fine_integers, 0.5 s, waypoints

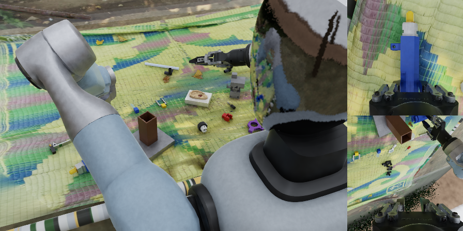R 548 -67 345, 68 63 -38, -39 75 54, 31. L 553 241 45, -2 0 -100, 95 30 -2, 36. Camera -243 272 883, 71 -24 -66, -32 -95 0
54757,-6706,34462,-1251,20688,8782,3145,55265,24140,4548,-18528,-25204,144,3588

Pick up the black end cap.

54420,-7016,34005,-1296,20724,8708,3160,55185,25073,2821,-18531,-24916,-433,0
